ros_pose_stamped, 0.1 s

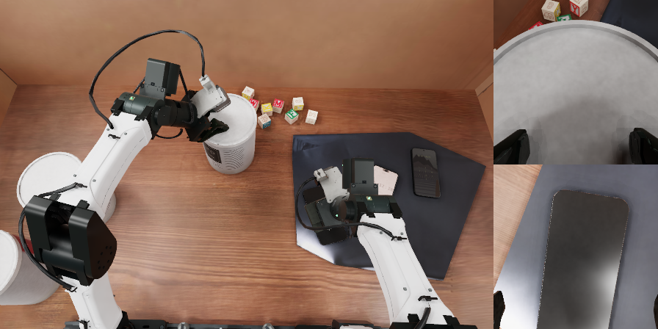R 302 -239 98, 31 8 -95, 39 -92 5, 94. L 486 39 205, 34 -65 -68, -90 -44 -2, 56. Camera 75 -44 856, 41 2 -91, 3 -100 -1
right_pose: {position: {x: 0.3022, y: -0.2391, z: 0.0983}, orientation: {x: -0.966, y: -0.200, z: -0.161, w: 0.007}}
right_gripper: {position: 0.0943}
left_pose: {position: {x: 0.4863, y: 0.0391, z: 0.2053}, orientation: {x: 0.777, y: -0.487, z: 0.343, w: 0.204}}
left_gripper: {position: 0.0556}

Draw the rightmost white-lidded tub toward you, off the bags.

right_pose: {position: {x: 0.3520, y: -0.2139, z: 0.1560}, orientation: {x: -0.916, y: -0.323, z: -0.234, w: 0.051}}
right_gripper: {position: 0.0944}
left_pose: {position: {x: 0.4817, y: 0.0430, z: 0.1978}, orientation: {x: 0.785, y: -0.485, z: 0.329, w: 0.201}}
left_gripper: {position: 0.0635}
